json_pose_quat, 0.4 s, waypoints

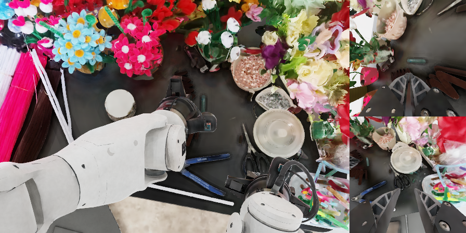R 268 -163 83, 47 -9 -88, -17 -98 0, 35. L 418 13 19, 57 -15 -81, -82 -17 -55, 0. Camera 108 -21 1059, 25 5 -97, 18 -98 0
{"right": {"position": [0.268, -0.163, 0.083], "rotation": [0.023, 0.966, -0.084, 0.244], "gripper": 0.035}, "left": {"position": [0.418, 0.013, 0.019], "rotation": [0.142, -0.712, 0.630, -0.277], "gripper": 0.000}}

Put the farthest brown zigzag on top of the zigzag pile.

{"right": {"gripper": 0.036}, "left": {"position": [0.417, 0.015, 0.019], "rotation": [0.132, -0.689, 0.654, -0.282]}}
